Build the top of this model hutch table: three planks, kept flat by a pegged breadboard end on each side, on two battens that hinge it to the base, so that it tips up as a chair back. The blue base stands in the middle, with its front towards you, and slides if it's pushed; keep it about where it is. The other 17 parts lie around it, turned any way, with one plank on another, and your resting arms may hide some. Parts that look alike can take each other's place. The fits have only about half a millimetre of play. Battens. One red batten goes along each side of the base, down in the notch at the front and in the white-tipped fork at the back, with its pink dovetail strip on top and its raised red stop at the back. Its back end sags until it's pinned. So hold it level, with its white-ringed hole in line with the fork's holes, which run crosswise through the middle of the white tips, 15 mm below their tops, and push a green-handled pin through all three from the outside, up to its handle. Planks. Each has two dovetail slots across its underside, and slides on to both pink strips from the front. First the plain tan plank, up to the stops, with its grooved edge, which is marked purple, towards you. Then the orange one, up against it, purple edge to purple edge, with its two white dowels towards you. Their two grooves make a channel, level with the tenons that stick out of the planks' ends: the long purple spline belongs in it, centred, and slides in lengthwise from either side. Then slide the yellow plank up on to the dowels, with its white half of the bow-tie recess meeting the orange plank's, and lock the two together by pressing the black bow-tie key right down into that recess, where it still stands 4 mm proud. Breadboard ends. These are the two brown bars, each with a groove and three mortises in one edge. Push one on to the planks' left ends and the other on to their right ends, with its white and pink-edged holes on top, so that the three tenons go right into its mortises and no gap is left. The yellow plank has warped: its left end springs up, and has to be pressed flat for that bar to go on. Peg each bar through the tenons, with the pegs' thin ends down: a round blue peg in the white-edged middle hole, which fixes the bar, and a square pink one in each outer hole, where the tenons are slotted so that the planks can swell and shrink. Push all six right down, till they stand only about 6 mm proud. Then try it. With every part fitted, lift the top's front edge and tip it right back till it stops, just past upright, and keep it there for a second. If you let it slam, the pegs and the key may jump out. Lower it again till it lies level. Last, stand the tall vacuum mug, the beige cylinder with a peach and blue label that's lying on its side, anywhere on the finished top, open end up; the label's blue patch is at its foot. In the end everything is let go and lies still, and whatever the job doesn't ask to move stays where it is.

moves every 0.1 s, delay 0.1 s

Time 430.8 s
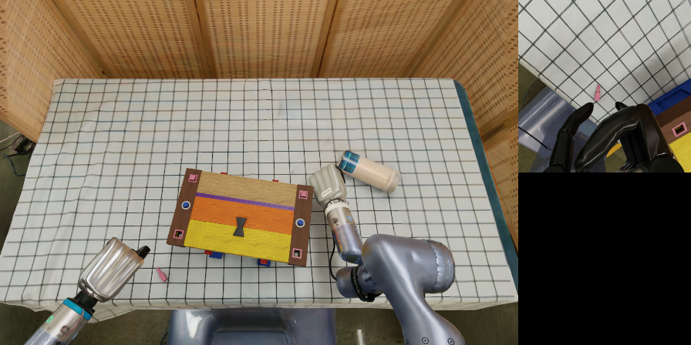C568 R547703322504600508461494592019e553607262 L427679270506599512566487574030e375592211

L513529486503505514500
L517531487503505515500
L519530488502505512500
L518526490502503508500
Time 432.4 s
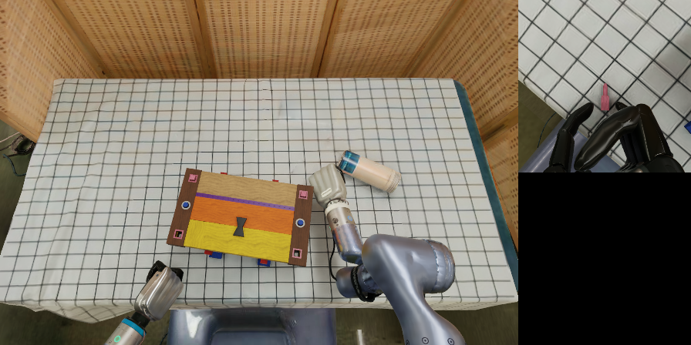C568 R547703322504600508461494592019e553608262 L436704264475594523576505565030e384619204

hold
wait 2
R499506500503500500500 L501507499
R499510500504500501500 L501511499
R499513497503500502500 L501512499
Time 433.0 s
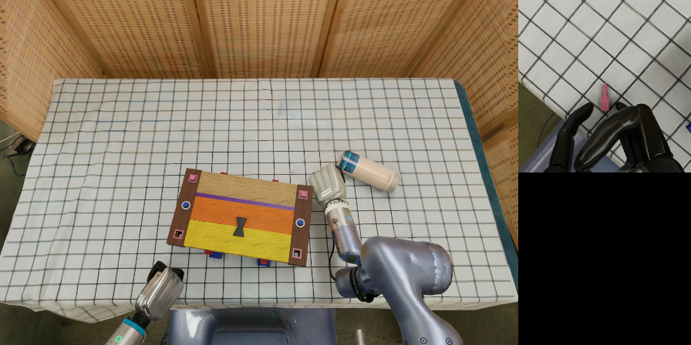C568 R547704322504599510461492592019e553609261 L436705263475594523576505565030e385620204

R500509500503500501500 L501509500
R499505499 L501506500
R499504499 L501505500
R500506499 L501506500
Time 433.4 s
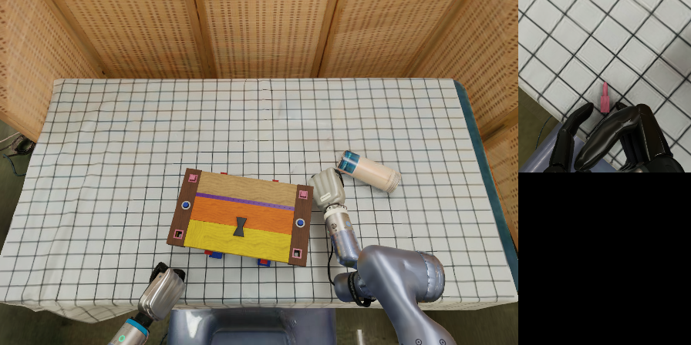C568 R547707322503599514461488591019e553615259 L436709263475594523576505565030e386622205

R500508498 L501507500
R499508498 L501506500
R499507499 L501505500
R499504499 L501504500
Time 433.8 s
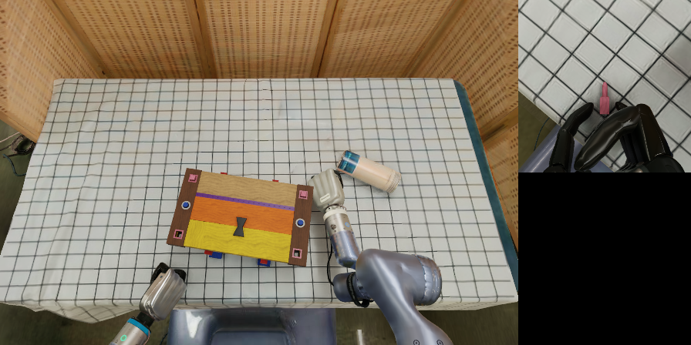C568 R547710322503599514461488591019e553617258 L436711263475594523576504565030e387624205

R499502498 L501504500
R499501498 L501503499
R499501498 L501503499
L501503499
L501503499
L501503499
L501503499
L501503499
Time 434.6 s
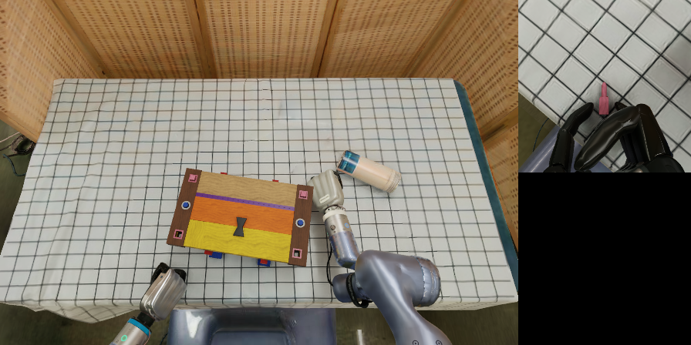C568 R547710322503599513461489591019e553618258 L436711263475594524576504565029e388624205

L501503499
L501503499
L501503499
L501503499
R500500500500500500478 L501503499499500500472
R500500500500500500478 L501503499499500500472
R500500500500500500493 L500502500499500500495
R500500500500500500493 L500501500499500500495
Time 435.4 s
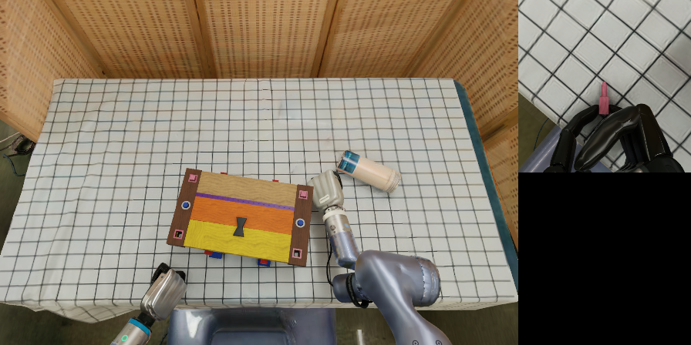C568 R547710322503599513461489591011e553618258 L436711263475594523576504565011e388624205

R500500500500500500493 L500501500499500500495
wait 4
R500500500
hold
R501488501 L499491500
R501476501 L499480500
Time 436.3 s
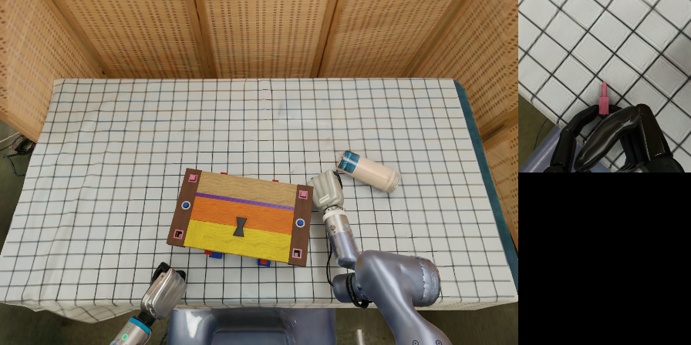C568 R547710321503599512461490591011e555615259 L437711263474594522576506565011e386622205

R511465496500502508494 L496466505498498494495
R519464486499504516494 L493459508494495488495
R526466481498505518494 L489458512493494487495
R525470479498505518494 L490461512493494486495
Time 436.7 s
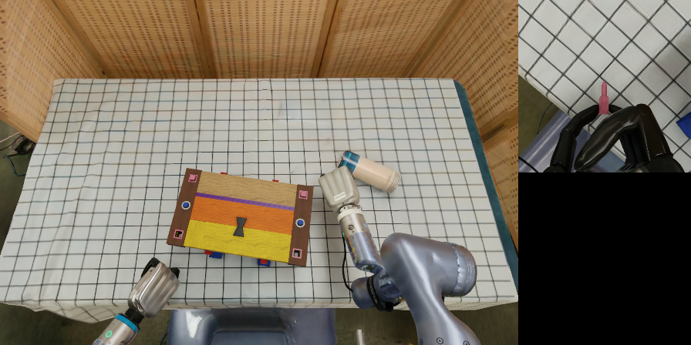C568 R551697318488599512466485593011e561605261 L435699264485598514573501568011e381612207

R523473480498505517494 L490464511493494487495
R520475479498506518494 L491466512493494487495
R516476480498506518494 L494468512493495487495
R514477480498505518494 L495470512494495487495
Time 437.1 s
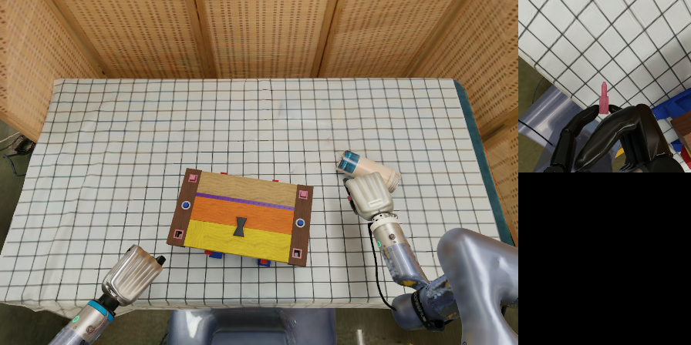C568 R560685309459591510480480596011e575595258 L432684268509600500565494576011e376593212

R508478480499505518494 L496471511494495487495
R505480480499505517494 L497473511494495487495
R498481479498505518494 L499475512493495487495
R495481480498505518494e521492484 L500477512493495487495
